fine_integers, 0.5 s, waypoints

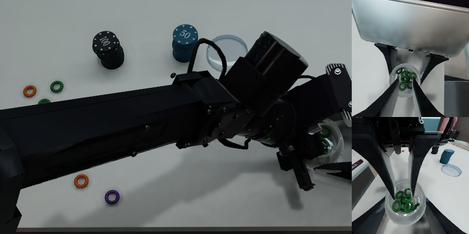R 291 -156 25, 1 94 -35, 100 -1 0, 74. L 288 -144 54, 12 -66 -74, -98 -19 1, 27. Camera 5 3 685, 45 6 -89, 0 -100 -7
29118,-15587,2518,-14725,-14651,-10222,7356,28770,-14386,5404,19817,-16287,7501,2715

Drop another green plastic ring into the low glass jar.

29112,-15599,2480,-14817,-14724,-10141,3270,29282,-8544,7789,19874,-16296,7554,2566
